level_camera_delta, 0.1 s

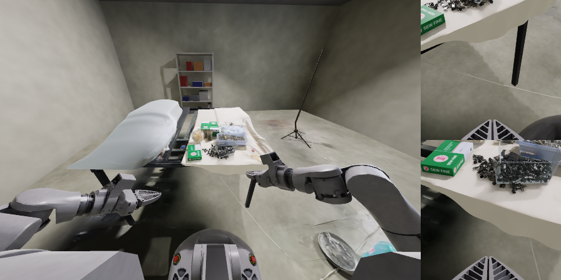R 197 462 446, -32 64 70, 91 0 42, 0. L -243 498 344, 51 65 56, 74 1 -67, 0. Base. Camera 621, 0 50 87, 100 0 0

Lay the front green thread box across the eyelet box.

R500500500500500500500 L500500500 B510499501
